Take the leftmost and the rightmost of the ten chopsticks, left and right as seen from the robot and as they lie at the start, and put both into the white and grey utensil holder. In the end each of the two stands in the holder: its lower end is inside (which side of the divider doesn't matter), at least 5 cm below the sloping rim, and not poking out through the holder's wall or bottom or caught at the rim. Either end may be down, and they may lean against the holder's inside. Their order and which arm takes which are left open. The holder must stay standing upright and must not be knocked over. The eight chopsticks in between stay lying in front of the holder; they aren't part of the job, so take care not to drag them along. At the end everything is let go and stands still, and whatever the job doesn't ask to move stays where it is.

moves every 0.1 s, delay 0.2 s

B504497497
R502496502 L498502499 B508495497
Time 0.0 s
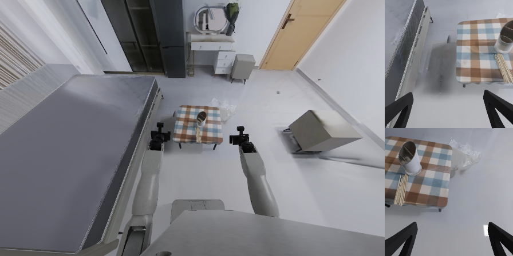C555 R587685362508562578599487500089e578652211 L442677365492558581599512501090e452652213 E500555

R502495503 L499502499 B512492497
R501497502 B516490497
R500498501 B517489497
L498501499 B518489497
B518489497
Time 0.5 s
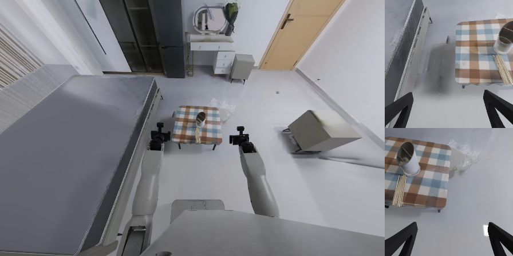C555 R589685365508562578599487500089e579652214 L444677368492558581599512500090e453652216 E500555

B518489496
B518489496
B517489496
B517489497
B517489497
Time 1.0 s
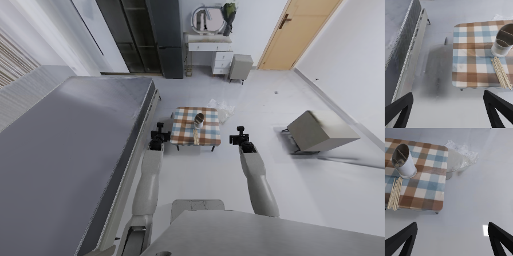C556 R588687359508562578599487500089e577654208 L443679363493558581599512500090e451654210 E500555

B518489497
B518488497
B518488496
B518488496
B518489497
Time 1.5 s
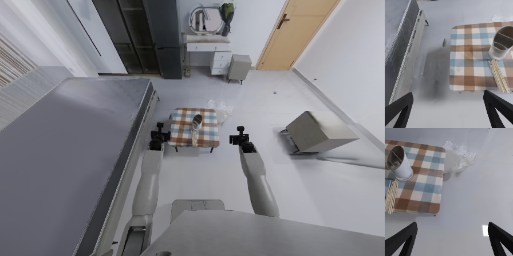C556 R590686362508562578599487500089e580653211 L445679366493558581599512500090e454653213 E500555

B518489497
B517489497
B517489496
B517489496
B518489496
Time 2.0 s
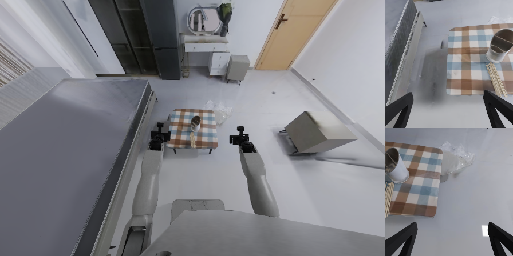C555 R587686363507562578599487501089e578654212 L442679366492558581599512501090e452654213 E500555

B518489497
B518489497
B518489497
B518489497
B517489496
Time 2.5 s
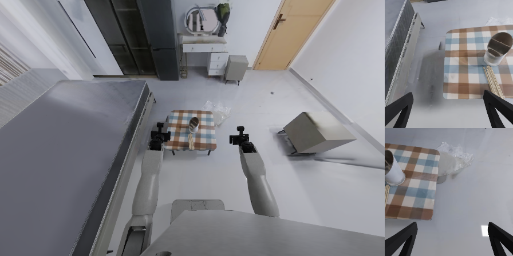C556 R588685360508562578599487500089e578652208 L443678363492558581599512500090e453652210 E500555

B517489496
B517489496
B518489497
B518489497
B518489497
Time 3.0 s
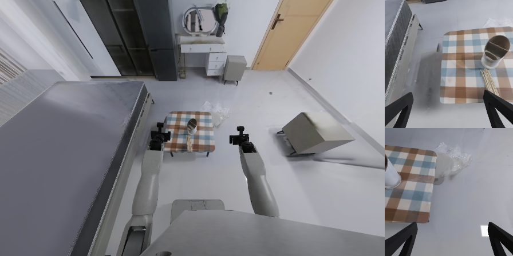C556 R593688358508562578599487500089e583655207 L448680362493558581599512500090e457655209 E500555

B518489497
B518489496
B518489496
B518489496
B517489497
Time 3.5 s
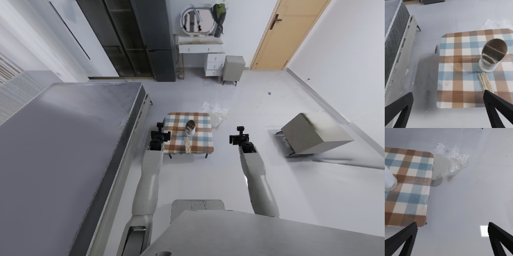C555 R587684361508562578599487501089e578651210 L442676364492558581599512501090e452651211 E500555

B517489497
B517489497
B518489496
B518489496
B518489497
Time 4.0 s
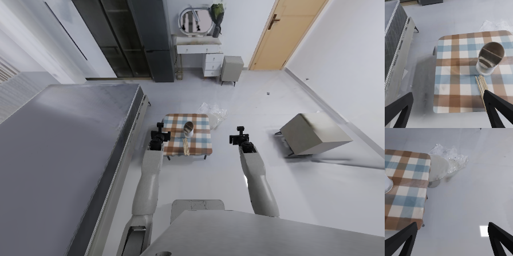C555 R588686361509562578599487499089e576653210 L442679365493558581599512499090e450653213 E500555

B518489497
B518489497
B518489496
B518489496
B517489496
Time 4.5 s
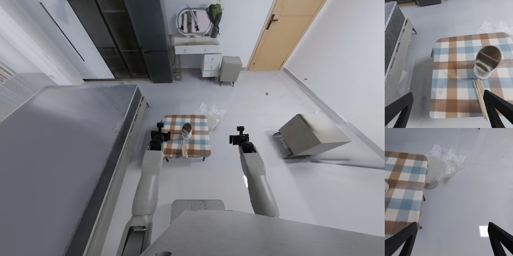C555 R590682365507562578599487501089e581650214 L445675367492558581599512501090e455650215 E500555

B517489497
B517489497
B518489497
B518489497
B518489496
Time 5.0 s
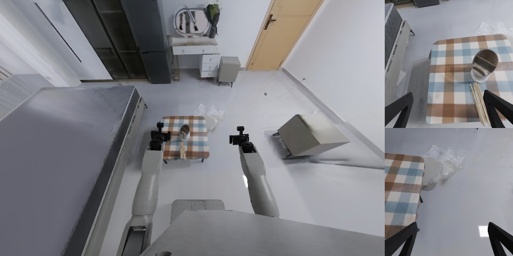C554 R596684361508562578599487500089e586651210 L450677364492558581599512500090e460651212 E500555

B518489496
B518489496
B518489497
B518489497
B517489497
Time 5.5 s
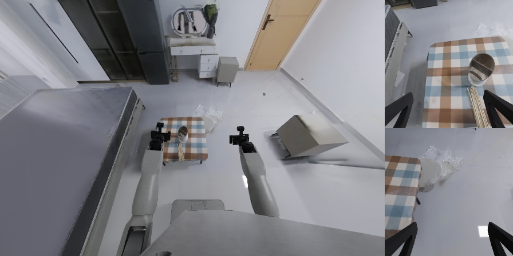C555 R588683364508562578599487500089e579650212 L443676367492558581599512500090e453650214 E500555

B517489497
B517489496
B518489496
B518489496
B518489497
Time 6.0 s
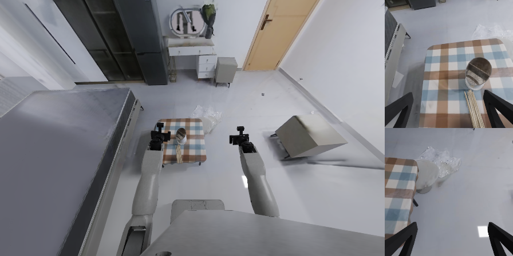C556 R589685362508562578599487500089e579652211 L443678365492558581599512500090e453652213 E500555

B518489497
B518489497
B518489496
B518489496
B517489497
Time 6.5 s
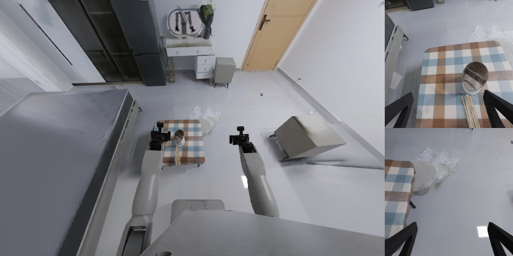C555 R585681360508562578599487500089e574649209 L440674364493558581599512500090e449649212 E500555

B517489497
B517489497
B518489496
B518489496
B518489496
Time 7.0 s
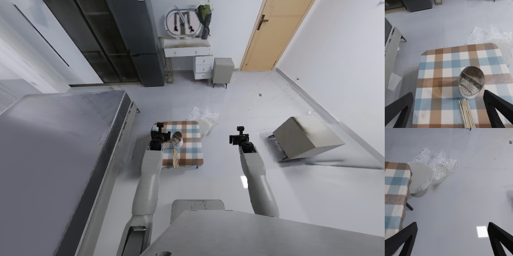C555 R594684364508562578599487500089e584651213 L449677368493558581599512500090e458651215 E500555

B518489497
B518489497
B518489497
B518489496
B518489496
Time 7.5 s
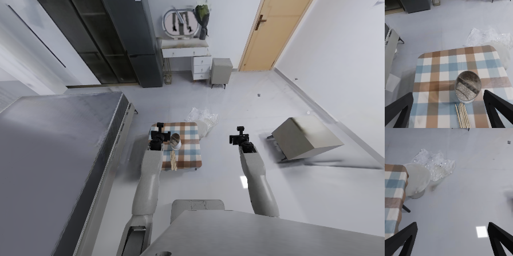C556 R593686359508562578599487500089e582654208 L448679363493558581599512500090e457654210 E500555

B517489497
B517489497
B517489497
B518489497
B518489496
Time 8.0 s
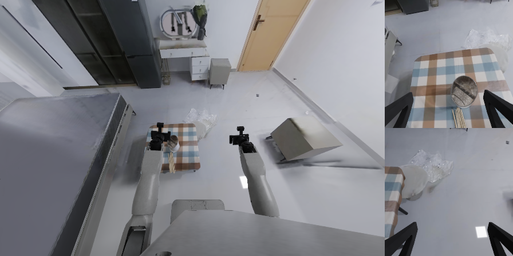C555 R591689358508562578599487500089e581657207 L446682362493558581599512500090e455657209 E500555

B518489496
B518489496
B518489497
B518489497
B518489497
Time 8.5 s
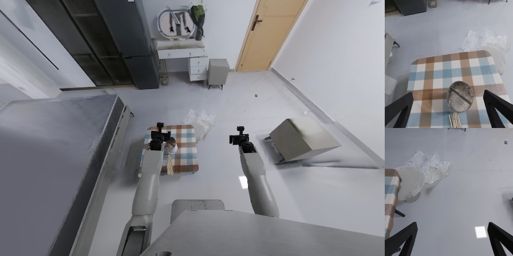C556 R584690361507562578599487501089e575657210 L438682363492558581599512501090e449657211 E500555

B518489497
B518489497
B517489496
B517489496
B517489496
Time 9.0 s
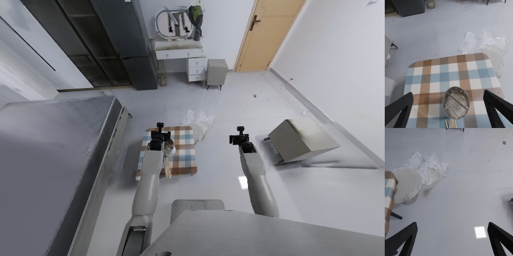C555 R586684362508562578599487500089e576651211 L441676366493558581599512500090e450651213 E500555

B518489497
B518489497
B518489497
B518489497
B518490496
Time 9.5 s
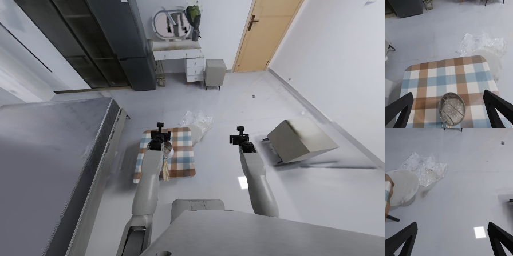C555 R588685362508562578599487501089e579652211 L443677365492558581599512501090e453652213 E500555

B518490496
B514492497
B509495499
B505497500
hold
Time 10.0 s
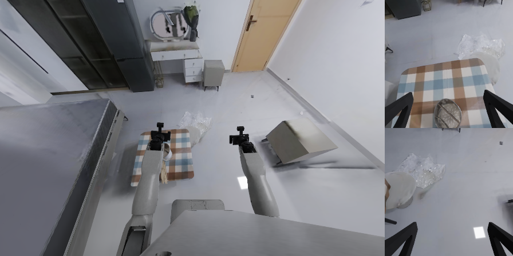C554 R579685363508562578599487500089e569652212 L434677367493558581599512500090e443652214 E500555

hold
hold
L497510489498499499460
L493520478495498499460
L491529470493497498460
L494522477495498498460
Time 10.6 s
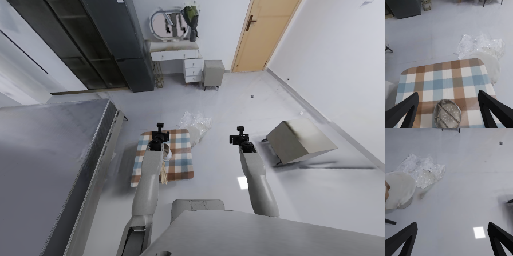C554 R579685363508562578599487500089e568652212 L432680364492559580599512501055e443652212 E500555

L496520479496498498474
L494521477495498498490
L491525472494497498500
L493521478496498499500
L495521478496498499500
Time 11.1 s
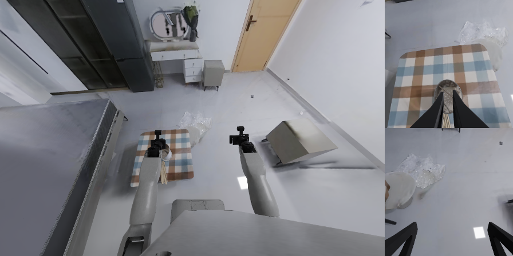C554 R579685363508562578599487500089e568652212 L428691352491567574599510504012e443652205 E500555

L494522476495498498500
L492526472494498498500
L494520478495498499500
L495521478495498498500
L494523476495497498500
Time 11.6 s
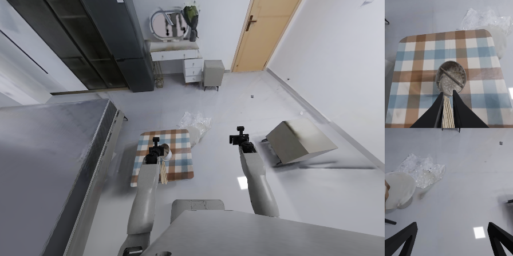C554 R579685363508562578599487500089e568652212 L425700342490572568599508506012e444651197 E500555

L491527472494497498500
L495523477495498498500
L495523478494498498500
L494524478494498498500
L492528475494497498500
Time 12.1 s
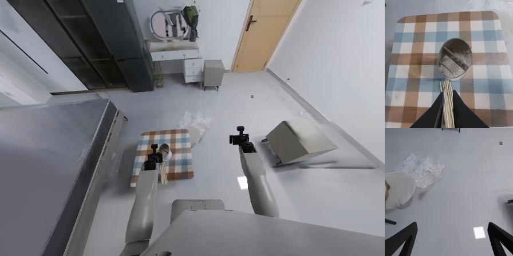C554 R579685363508562578599487500089e568652212 L422711332490578562599506509012e444650192 E500555

L494522480495498498500
L496524479494498498500
L496526479494498498500
L493530477494497498500
L495523482496498499500
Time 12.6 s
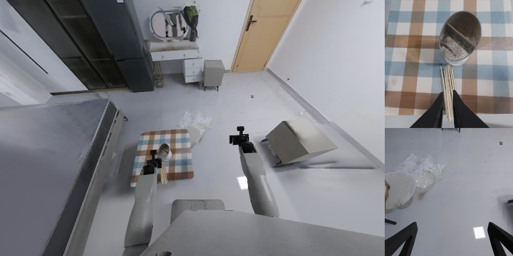C554 R579685363508562578599487500089e568652212 L419721323490583555599504512012e445650190 E500555

L496524482495498498500
L496528481495497498500
L494532480494497498500e495500500
L497523485496498499500e494500500
L497523487496498499500
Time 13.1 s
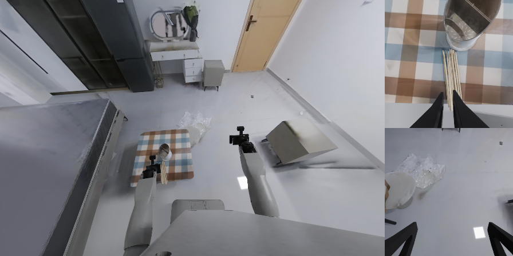C554 R579685363508562578599487500089e568652212 L416735313490588546599502517012e445649189 E500555

L492526487495498499500
L493534484493497498500
L495523489496498499500
L495521492496498499500
L496527491494497498500
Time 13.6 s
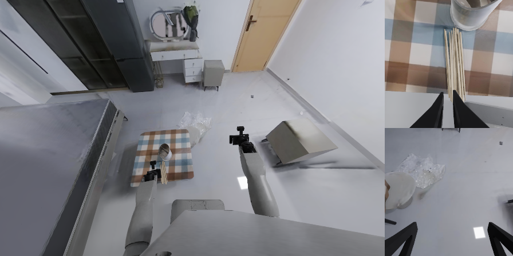C554 R579685363508562578599487500089e568652212 L415748305491592538598501519012e444650191 E500555

L495534488493496497500
L495523492495497498500
L496523493497498499500
L497528493497499499500
L497532493497499499500
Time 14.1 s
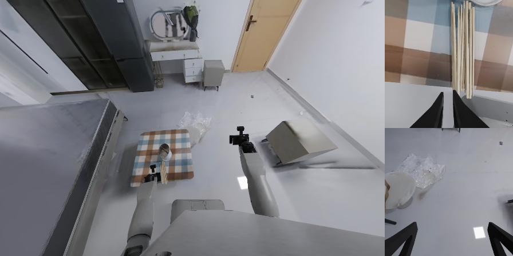C554 R579685363508562578599487500089e568652212 L413760301492595530597500523012e444651197 E500555

L496531495
L496527499
L499524501
L499519503
L499511503
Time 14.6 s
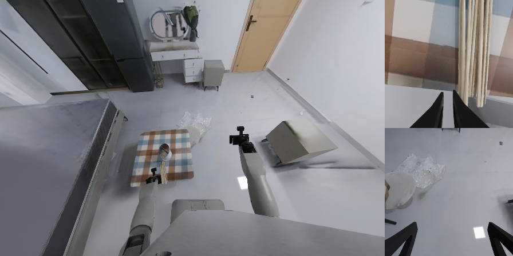C554 R579685363508562578599487500089e568652212 L412775297493596527597500525012e443652205 E500555

L498508503
L498508502
L499509502
L500506502
L499504502
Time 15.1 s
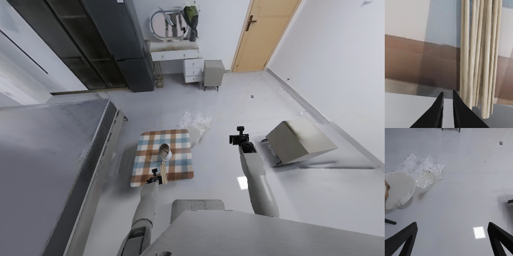C554 R579685363508562578599487500089e568652212 L412781297493596527597500525012e443652210 E500555

L499504503
L499504502
L499504503
L499504503
L499504502
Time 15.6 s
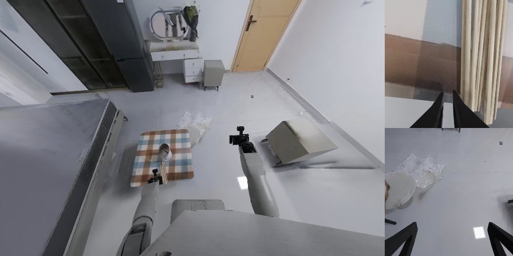C554 R579685363508562578599487500089e568652212 L412783297493596527597500525012e442652213 E500555

L499502502
L499501502
L499500502
L499499502
L499499502
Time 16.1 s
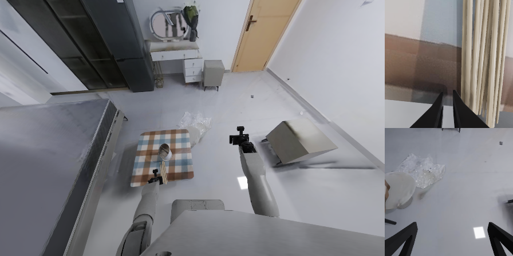C554 R579685363508562578599487500089e568652212 L412785297493596527597500525012e442652215 E500555

L499499502
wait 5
L500501500
L500502500
L500502501
L500503500
L500502499
hold
L500501499500500500530
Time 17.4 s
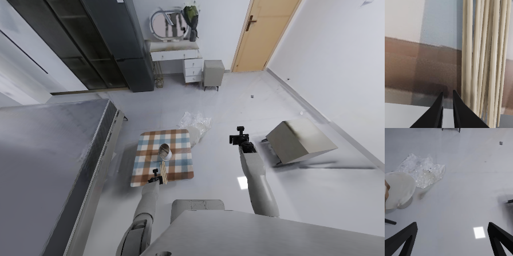C554 R579685363508562578599487500089e568652212 L412785298493596527597500525012e442652216 E500555

L500501499500500500530
L500501499500500500518
hold
hold
hold
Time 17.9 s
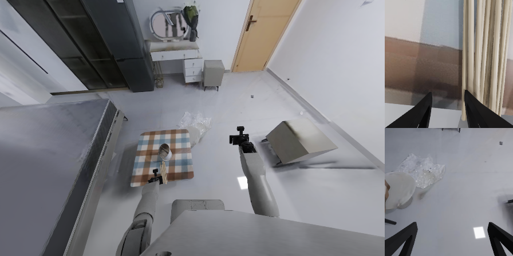C554 R579685363508562578599487500089e568652212 L412785298493596527597500525041e442652216 E500555

hold
hold
L500502500
L500502500
L500503500
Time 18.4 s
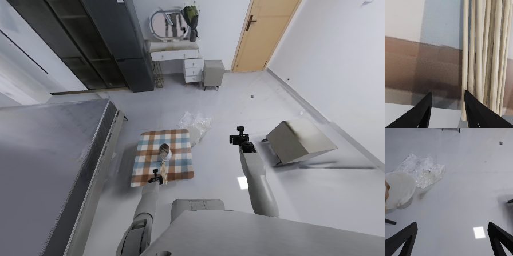C554 R579685363508562578599487500089e568652212 L412786298493596527597500525041e442652216 E500555

L500502500
L499502499
L498501499500499501465
L497501499500499501465
L496502497499499502479
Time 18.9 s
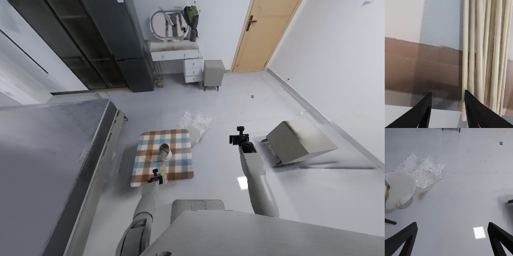C554 R579685363508562578599487500089e568652212 L412786299495596528597498524029e442652217 E500555

L497502495
L497502495499500501506
L499502496
L499502496
L498501496
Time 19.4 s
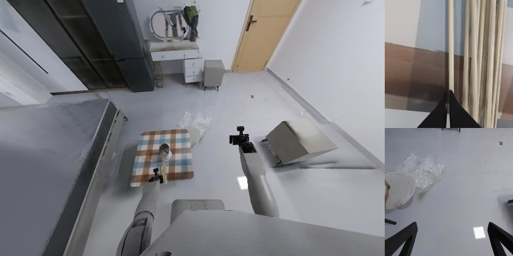C554 R579685363508562578599487500089e568652212 L413786300494596528597499524003e442652218 E500555

L499501496
L498500496
L499500496
L499500496
L499499496
L500499497
L500494498
L500488499
L500492499
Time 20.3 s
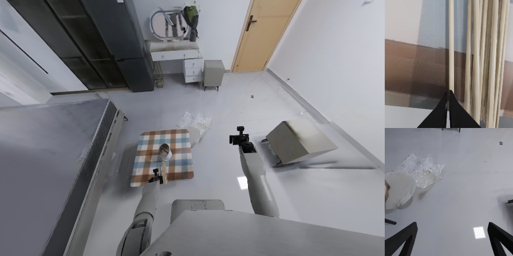C554 R579685363508562578599487500089e568652212 L412785298493596527597500524003e442652216 E500555

L501497500
L502501502
L502501504
L502502504
L502502506
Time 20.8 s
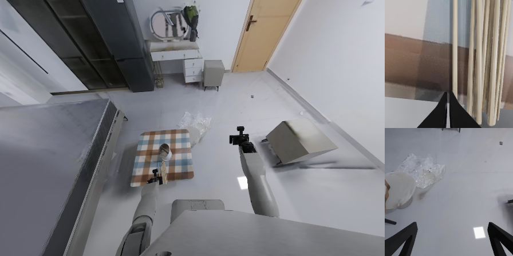C554 R579685363508562578599487500089e568652212 L412784296493596526597501524003e442652214 E500555

L503500508
L502498508
L502497507
L502497506
L502498504
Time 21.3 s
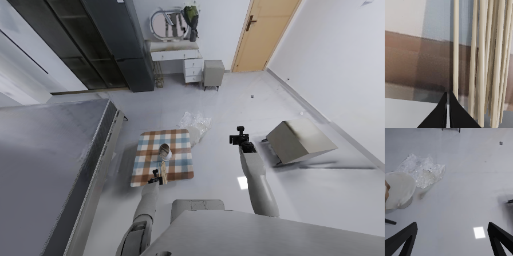C554 R579685363508562578599487500089e568652212 L412785297493596526597501525003e442652215 E500555

L501499503
L501499502
hold
hold
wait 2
L500500500500500500530
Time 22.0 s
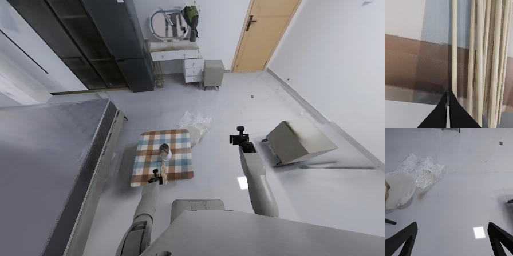C554 R579685363508562578599487500089e568652212 L412785297493596527597500525003e442652215 E500555

L500500500500500500530
L500500500500500500518
hold
hold
hold
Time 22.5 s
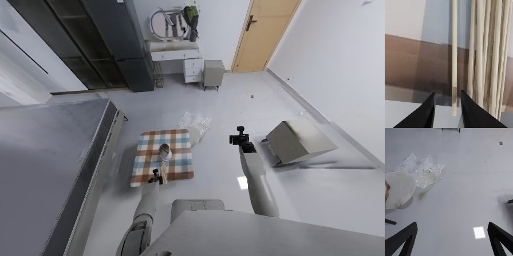C554 R579685363508562578599487500089e568652212 L412785297493596527597500525032e442652215 E500555

hold
L500502500
L500503500
L500503501
L500504500
L500504500
L500503500
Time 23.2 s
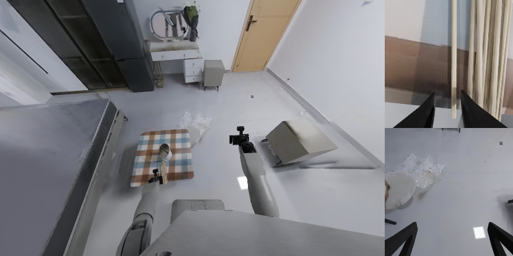C554 R579685363508562578599487500089e568652212 L412786298493596527597500525032e442652216 E500555

hold
hold
L500501500499500500469
L500501500499500500469
L499500501500500500482
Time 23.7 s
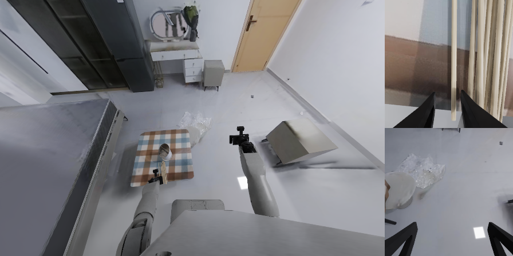C554 R579685363508562578599487500089e568652212 L412786298493596527597500525019e442652217 E500555

hold
hold
hold
L501489496502500500496
L502477494504500501496
L503471490507500502496
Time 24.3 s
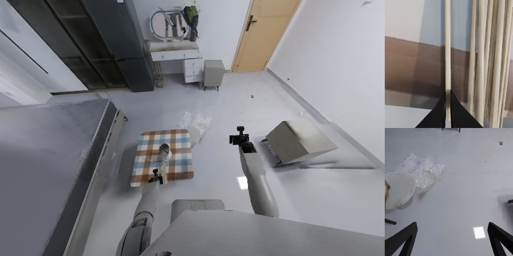C554 R579685363508562578599487500089e568652212 L412785299493596528597500525005e442651214 E500555

L503474484509499503496
L506470483513498504496
L506464485516498504496
L507455488517498504496
L507449490517498505496
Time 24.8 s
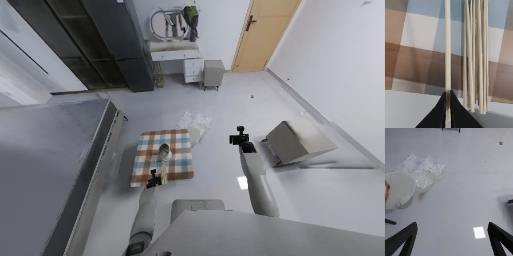C554 R579685363508562578599487500089e568652212 L412768297487587547597501525005e446650194 E500555

L508450495518498505496
L510455498518499505496
L512455500517498505496e507488467
L514452503517498505496e504487470
L517448505518500504496
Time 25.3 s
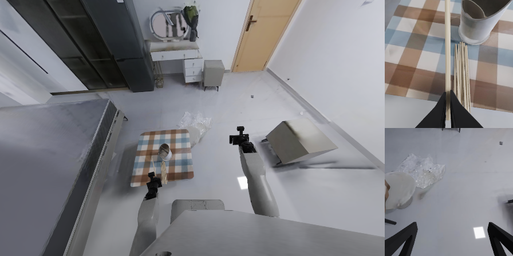C554 R579685363508562578599487500089e568652212 L415743297477566571596502529005e452645174 E500555

L513446506517499505496
L512445505517498505496
L516445506518498504496e501489480
L512469502510499502496e495493487
L504491498
